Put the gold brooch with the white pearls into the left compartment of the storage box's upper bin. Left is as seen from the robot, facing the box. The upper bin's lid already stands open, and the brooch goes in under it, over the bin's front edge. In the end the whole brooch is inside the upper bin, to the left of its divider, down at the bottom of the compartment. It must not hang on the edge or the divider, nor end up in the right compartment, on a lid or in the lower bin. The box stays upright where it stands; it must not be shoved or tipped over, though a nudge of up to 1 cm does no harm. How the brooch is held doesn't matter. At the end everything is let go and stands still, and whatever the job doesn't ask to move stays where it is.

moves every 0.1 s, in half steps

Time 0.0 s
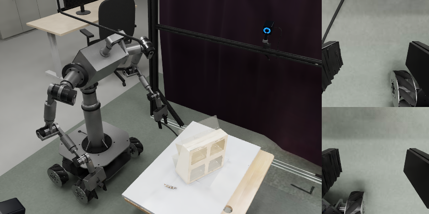C534 R402904585520597487444500417072e332800628 L506907773517598487442500418072e445793818 E500544

R503498493e500502493
R506494477e504506473 L501502504
R520482455503500501500e508510448 L502500503
R532470433506498501500e515512422
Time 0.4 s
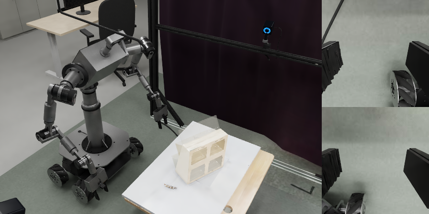C534 R406901579520597489445502417072e333801620 L505907772517598487442500418072e445793818 E500544

R539456415506496501500e520510402
R545440402506496501500e526502385
R545422392505496504500e530490370
R539404384503496505500e534476361
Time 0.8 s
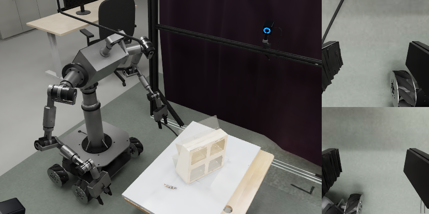C534 R417886559520598495448507415072e339800594 L506907772517598487442500418072e445793818 E500544

R530386385505496507500e532460359
R516370385504496509500e531442360
R505360390502496511500e528428370
R489352399502498513500e523416381
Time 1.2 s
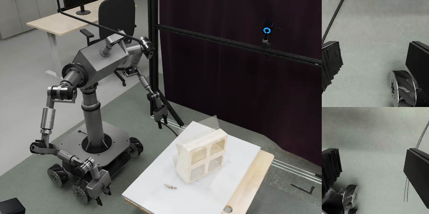C534 R419858538512599501451507413072e345787566 L506907772517598487442500418072e445793818 E500544

R476348412502500513500e516408395
R465350424500502514500e508406412
R458360439500504514500e500410430
R457374452498504511500e494416446
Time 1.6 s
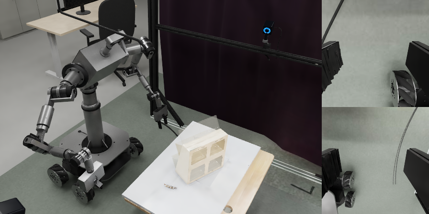C534 R412827524502600503449503414072e347769548 L505907772517598487442500418072e445793818 E500544

R458396463500504510500e490430461
R464426476500502507500e495448475
R479456487498502504500e494470487
R491484494e499488496
